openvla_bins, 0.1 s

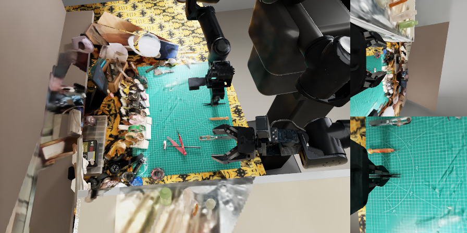R 181 -63 1255, 0 54 84, -5 -84 54, 9. L 116 84 820, -95 6 31, 10 -88 47, 76. Camera 1040, 0 -54 -84

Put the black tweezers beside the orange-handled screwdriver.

128 123 121 128 128 128 120 130 127 126 130 141 134 180
